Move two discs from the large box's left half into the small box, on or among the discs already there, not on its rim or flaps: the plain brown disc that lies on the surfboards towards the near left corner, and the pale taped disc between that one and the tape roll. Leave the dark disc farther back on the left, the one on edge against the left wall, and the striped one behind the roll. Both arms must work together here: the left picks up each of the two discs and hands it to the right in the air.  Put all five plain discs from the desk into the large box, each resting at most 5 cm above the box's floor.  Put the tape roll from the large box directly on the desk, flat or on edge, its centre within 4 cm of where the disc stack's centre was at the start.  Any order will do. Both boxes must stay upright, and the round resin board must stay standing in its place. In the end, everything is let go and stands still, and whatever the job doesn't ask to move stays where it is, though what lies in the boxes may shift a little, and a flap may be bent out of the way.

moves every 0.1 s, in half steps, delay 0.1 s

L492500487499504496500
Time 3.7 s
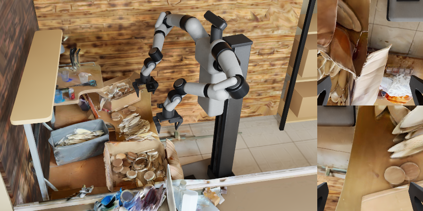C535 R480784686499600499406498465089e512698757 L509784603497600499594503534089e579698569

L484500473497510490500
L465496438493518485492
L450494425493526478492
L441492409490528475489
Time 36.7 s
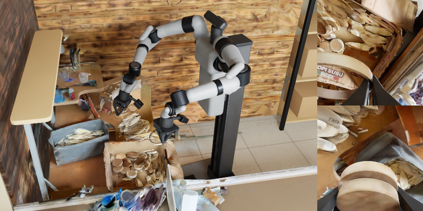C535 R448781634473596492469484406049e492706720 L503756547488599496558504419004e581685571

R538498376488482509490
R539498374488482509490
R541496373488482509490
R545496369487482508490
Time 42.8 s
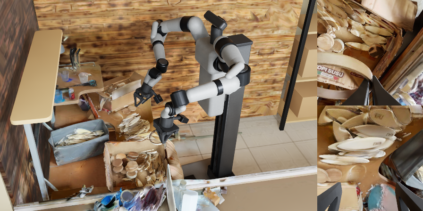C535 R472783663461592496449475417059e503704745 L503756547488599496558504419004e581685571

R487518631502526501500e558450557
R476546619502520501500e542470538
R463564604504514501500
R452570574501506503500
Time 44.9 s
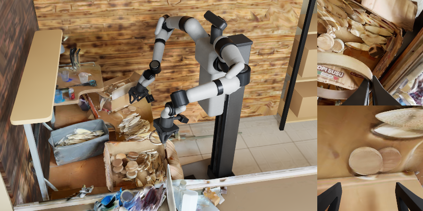C535 R462804698461592504437477426059e512703756 L503756547488599496558504419003e581685571

R489554507
R489556500498498495500
R491538495
R495522496
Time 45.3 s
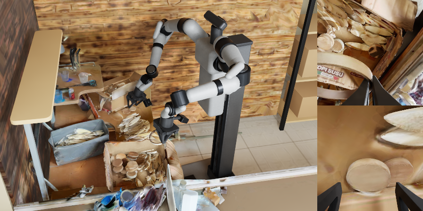C535 R459814700463593503437477426059e510709755 L503756547488599496558504419004e581685571

R498514495
R497512497
R499506497500500500460
R499504496500500500460
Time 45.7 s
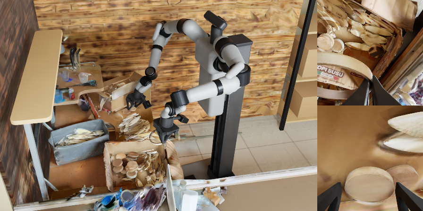C535 R458816700463593503437477426055e509711754 L503756547488599496558504419004e581685571

R501502496500500500460
R501502496500500500460
R501500496499500502460
R505482491
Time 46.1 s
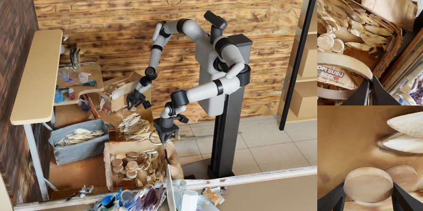C535 R458817699463593503437477426050e509711754 L503756547488599496558504419004e581685571

R509464486
R514424479
R517396483
R520382467
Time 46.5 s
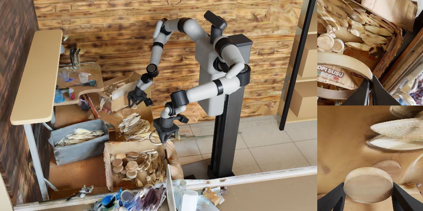C535 R461807695463593501437476426050e510706755 L503756547488599496558504419004e581685571

R522384457500502500490
R525408430497498497490
R524428411496498499490
R526458386492496497490
